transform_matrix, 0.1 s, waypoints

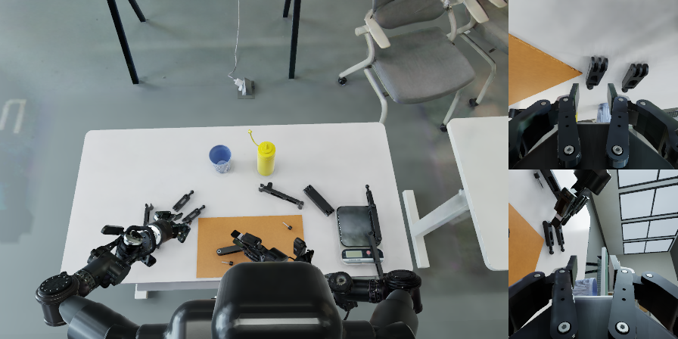R 291 61 184, 56 80 -20, 24 7 97, 41. L 385 249 53, 51 -40 -76, 62 79 0, 39. Camera 34 -2 1272, 41 1 -91, 0 -100 -1
right matrix: -0.790 0.240 0.565 0.291 0.594 0.068 0.802 0.061 0.154 0.968 -0.196 0.184; gripper: 0.041
left matrix: -0.596 0.619 0.511 0.385 0.472 0.785 -0.401 0.249 -0.650 0.002 -0.760 0.053; gripper: 0.039

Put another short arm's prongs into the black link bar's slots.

right matrix: -0.789 0.245 0.564 0.291 0.594 0.070 0.801 0.060 0.157 0.967 -0.201 0.184; gripper: 0.042
left matrix: -0.597 0.615 0.516 0.389 0.467 0.789 -0.399 0.248 -0.652 0.003 -0.758 0.053; gripper: 0.040
